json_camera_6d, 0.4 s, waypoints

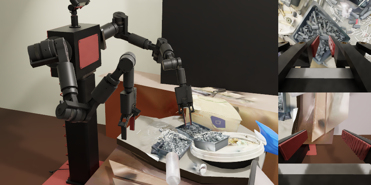R -50 193 1495, -2 93 36, -35 33 -88, 86. L 288 178 1931, 17 97 15, -98 14 15, 26. Camera 912, 0 -94 -34
{"right": {"position": [-0.050, 0.193, 1.495], "rotation": [0.935, 0.143, -0.325, -0.354, 0.329, -0.875], "gripper": 0.086}, "left": {"position": [0.288, 0.178, 1.931], "rotation": [-0.129, 0.171, -0.977, -0.977, 0.144, 0.155], "gripper": 0.026}}

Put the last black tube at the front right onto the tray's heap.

{"right": {"position": [-0.050, 0.193, 1.495], "rotation": [0.935, 0.142, -0.325, -0.354, 0.329, -0.875], "gripper": 0.086}, "left": {"position": [0.288, 0.188, 1.933], "rotation": [-0.127, 0.176, -0.976, -0.977, 0.147, 0.153], "gripper": 0.021}}
